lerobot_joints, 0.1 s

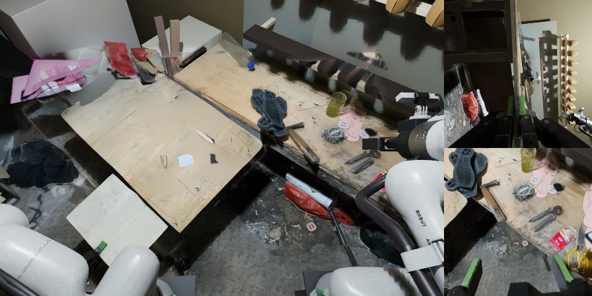R joints -4 -62 -8 -160 -2 126 -5, 349 -367 398, 48 2 -88, -3 -100 -4, 85. L joints 63 64 25 -124 -66 69 105, 189 511 -17, 81 -58 4, -3 3 100, 4. Camera -1 52 1046, 48 1 -88, -3 -100 -2
{"right_j1.pos": -4.3, "right_j2.pos": -62.4, "right_j3.pos": -8.2, "right_j4.pos": -160.0, "right_j5.pos": -2.0, "right_j6.pos": 125.9, "right_j7.pos": -4.8, "right_grip.pos": 99, "left_j1.pos": 63.3, "left_j2.pos": 63.6, "left_j3.pos": 24.8, "left_j4.pos": -124.1, "left_j5.pos": -65.8, "left_j6.pos": 69.0, "left_j7.pos": 105.3, "left_grip.pos": 5}

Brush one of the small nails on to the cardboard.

{"right_j1.pos": -4.3, "right_j2.pos": -62.4, "right_j3.pos": -8.2, "right_j4.pos": -160.0, "right_j5.pos": -2.0, "right_j6.pos": 125.9, "right_j7.pos": -4.8, "right_grip.pos": 100, "left_j1.pos": 63.5, "left_j2.pos": 63.5, "left_j3.pos": 24.6, "left_j4.pos": -126.3, "left_j5.pos": -67.0, "left_j6.pos": 69.5, "left_j7.pos": 106.6, "left_grip.pos": 0}
